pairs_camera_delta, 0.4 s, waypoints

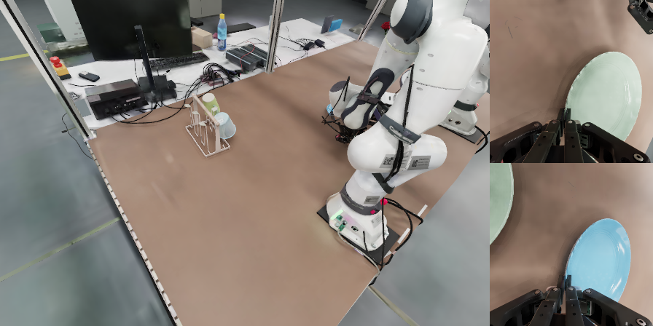R 625 -234 1239, -43 20 88, -48 -88 -3, 5. L 529 -89 1115, 47 62 63, 88 -25 -41, 5. Camera 760, 8 -66 -75

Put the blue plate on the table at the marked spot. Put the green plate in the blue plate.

R: position x=-15 y=+4 z=+3 rotation rx=+1.1 ry=-1.0 rz=-0.4 grip=+11 | L: position x=-2 y=+3 z=+0 rotation rx=-0.2 ry=-0.1 rz=+0.1 grip=-5
